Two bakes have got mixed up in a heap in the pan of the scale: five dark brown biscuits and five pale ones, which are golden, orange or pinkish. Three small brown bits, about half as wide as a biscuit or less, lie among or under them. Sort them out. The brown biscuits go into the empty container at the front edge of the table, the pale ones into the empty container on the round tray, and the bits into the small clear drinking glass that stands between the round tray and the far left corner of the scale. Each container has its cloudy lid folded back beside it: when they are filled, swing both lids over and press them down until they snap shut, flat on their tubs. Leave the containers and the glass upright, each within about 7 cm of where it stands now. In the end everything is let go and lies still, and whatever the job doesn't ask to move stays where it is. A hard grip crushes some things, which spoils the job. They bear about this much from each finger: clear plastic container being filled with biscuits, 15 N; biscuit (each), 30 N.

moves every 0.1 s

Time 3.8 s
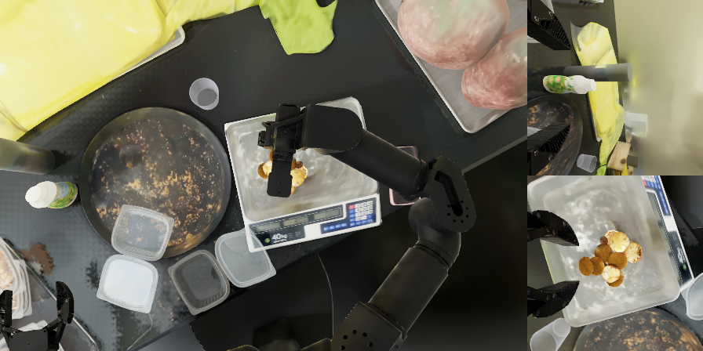C587 R510807284500600501400500507056e583751244 L376783209484528595599498517105e434801096

R495504505499489500500e491491508
R499501503500495499500
R498500501
hold
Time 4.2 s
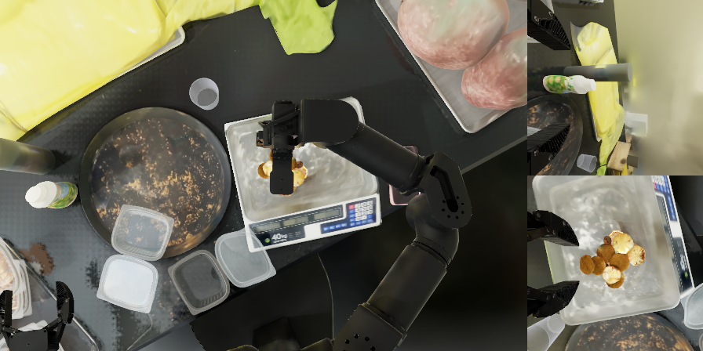C587 R510808285500600500400500501056e581749246 L376783209484528595599498517105e434801096

hold
hold
R498508500
R498517501499500500500
R499526499
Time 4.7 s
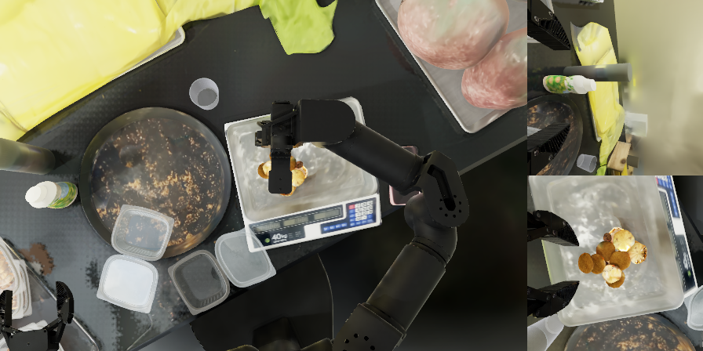C587 R509812286500600501400500501056e581750246 L376783209484528595599498517105e434801096

R500529499498500499500
R500526498
R500521498e498500501
R500516498e500497501
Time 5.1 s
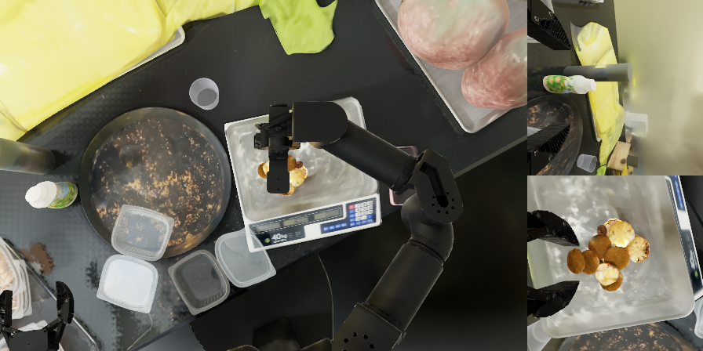C587 R508822285501600499400501500056e579752246 L376783209484528595599498517105e434801096

R503511501
R502507501
R501506500
R500504499
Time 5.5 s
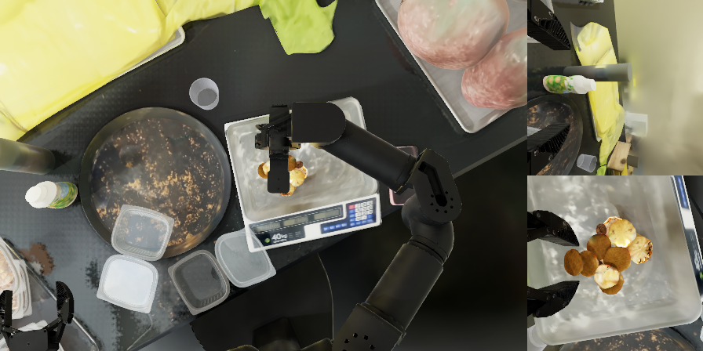C587 R509824285501600499400501501056e579752246 L376783209484528595599498517105e434801096

R500502499
R500501500499500501494
R500501500499500501494
R500501500500500500488
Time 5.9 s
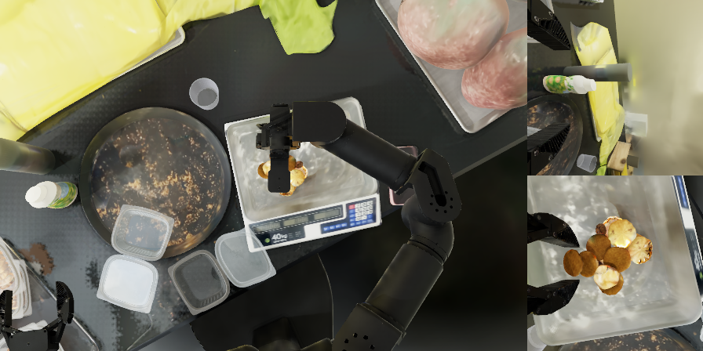C587 R509825285501600499400501501050e579752246 L376783209484528595599498517105e434801096

R500500499500500500488
R500500499500500500488
R500501500500500500488
R500501500500500500489
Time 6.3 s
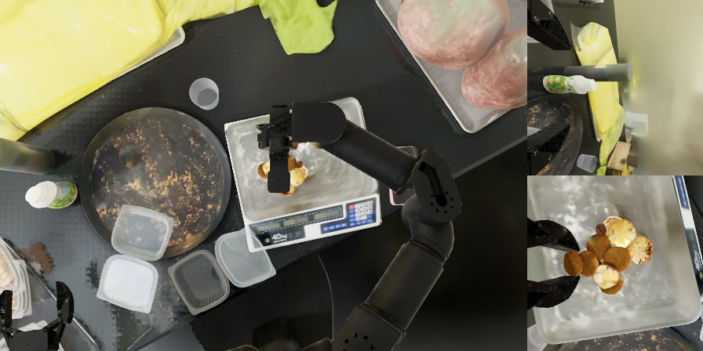C587 R509824285501600499400501500039e579752246 L376783209484528595599498517105e434801096

R500501500500500500491
R500501499500500500494
R500501499500500500494
R500501500500500500504
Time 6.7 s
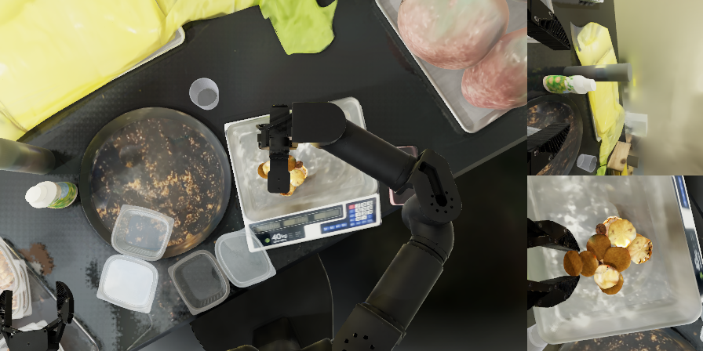C587 R509824285501600499400501500038e580752246 L376783209484528595599498517105e434801096

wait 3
R500494499
R500487499
R501476501
R500467503
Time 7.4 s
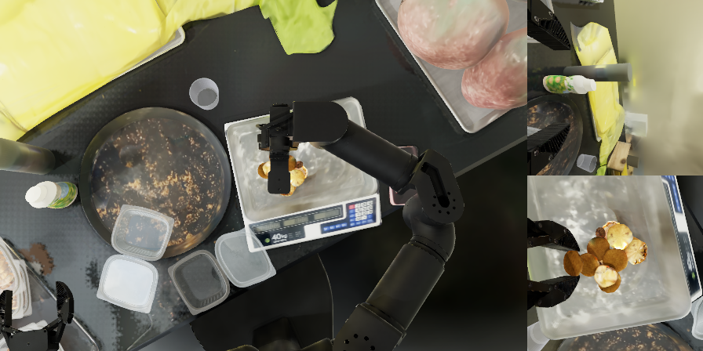C587 R509819284501600498400501500038e580751246 L376783209484528595599498517105e434801096

R497462499
R495461494502500501500
R494469492503500501500
R495478492e505486499
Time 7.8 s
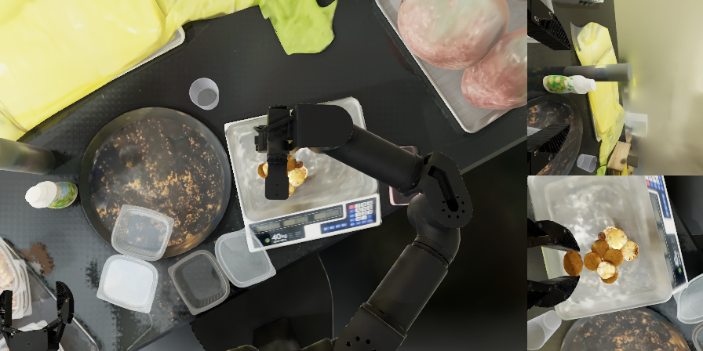C587 R507807281500600500400500501038e582747246 L376783209484528595599498517105e434801096

R497489495e503489500
R500495500
R501498501
R500497501
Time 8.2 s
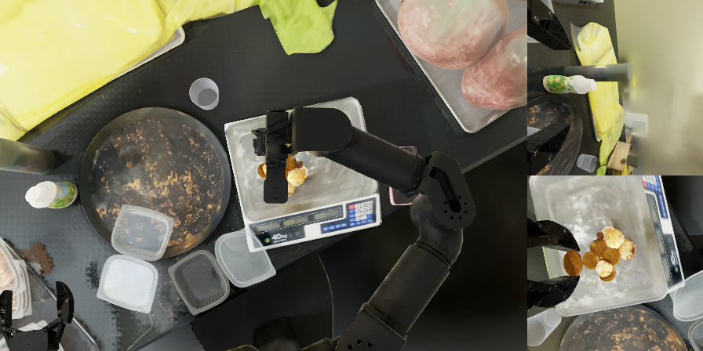C587 R507805281500600500400500500038e582745246 L376783209484528595599498517105e434801096

R500497501
R500498501
hold
hold
R496500492500499501500
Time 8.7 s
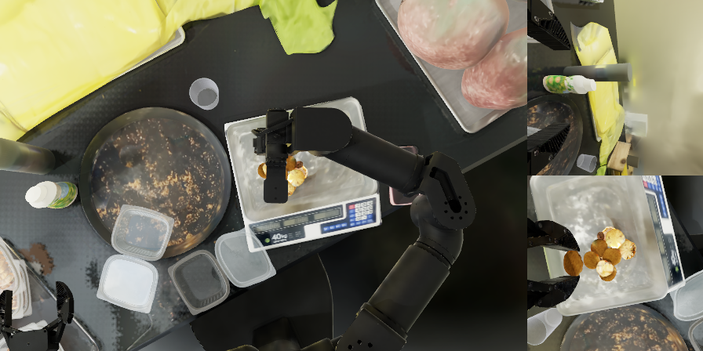C587 R506805280500600500400500501038e582745246 L376783209484528595599498517105e434801096

R492501483500498500500
R484503468500496500500
R479505458500495500500
R473507446500493500500
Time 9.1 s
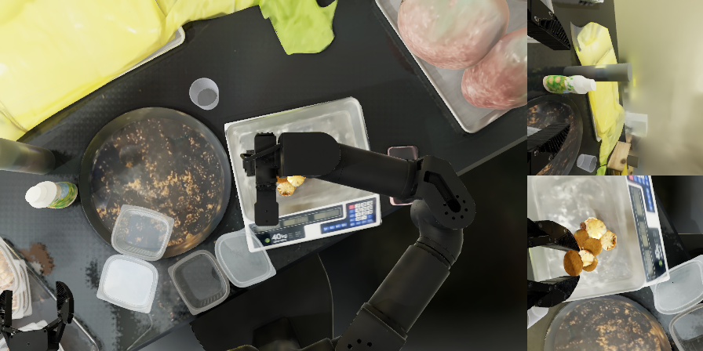C587 R500806267500600501400500496038e581745246 L376783209484528595599498517105e434801096

R469507439500492500500
R468507434499491500500e480504510
R469507434499491500500e472504513
R469507436500492500500
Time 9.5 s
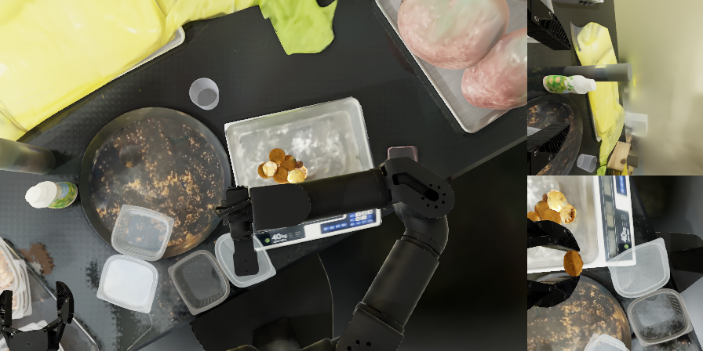C587 R487808242499600501401500487038e572748250 L376783209484528595599498517105e434801096

R469508435500492500500
R470513435499491500500
R470518436499491500500
R472526438499492499500e436508506
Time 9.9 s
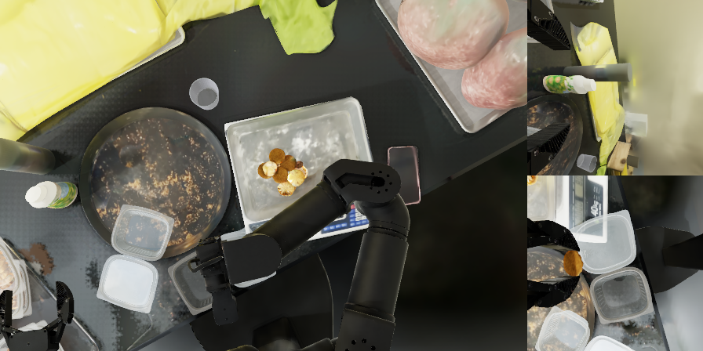C587 R474814217499600500403499477038e551755254 L376783209484528595599498517105e434801096

R474531438499491499500e433506501
R478532449501492499500
R480532454500493499500
R486534467499495499500e461509490
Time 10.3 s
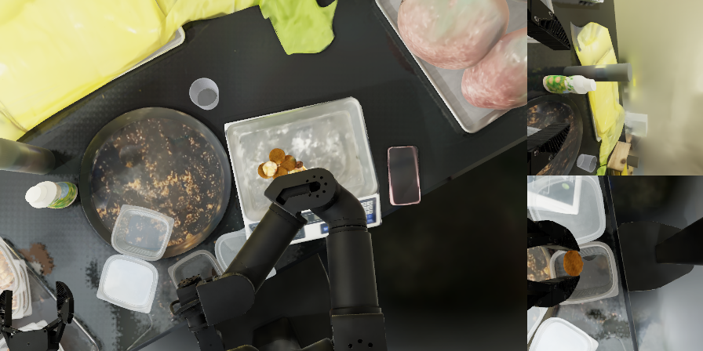C587 R464826197499600500405499467038e530759252 L376783209484528595599498517105e434801096

R492535479e475507492
R498534493
R500533497
R502526499
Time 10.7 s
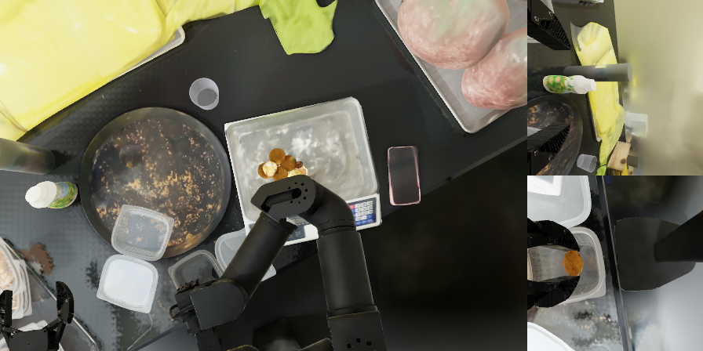C587 R463839194499600500406499467038e525762250 L376783209484528595599498517105e434801096

R502521498
R500511498500499500514
R500504498500499499513
R499501499500499500510
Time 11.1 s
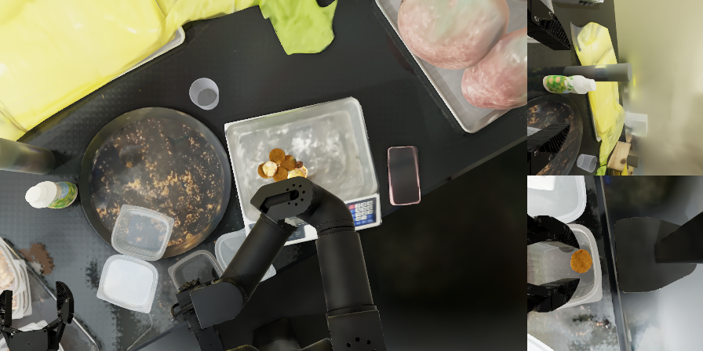C587 R463843193500600500406500466048e524764249 L376783209484528595599498517105e434801096

hold
hold
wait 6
R500490500
R500480500
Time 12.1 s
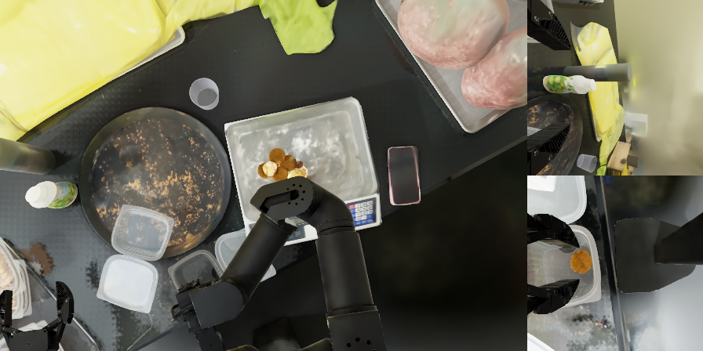C587 R463841193500600500406500465050e525763250 L376783209484528595599498517105e434801096

R500465503
R501456506
R505458521501501501500
R511464534
